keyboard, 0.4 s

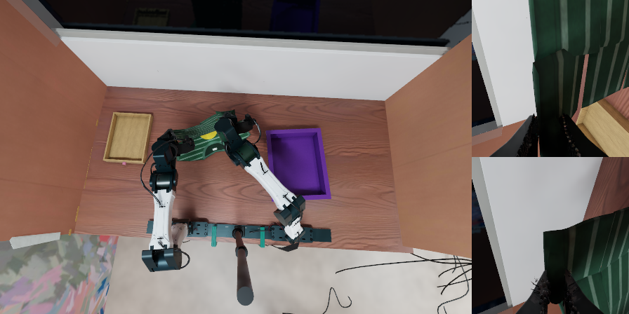R -37 830 397, -14 45 88, 9 89 -44, 11. L -270 858 330, -12 43 89, 5 90 -43, 14. Camera 1164, 0 97 26, 100 0 0

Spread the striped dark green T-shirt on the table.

R> a1 f31 s34 k5 q1 l1 x11 L> a2 f25 s29 k5 q1 l1 x14
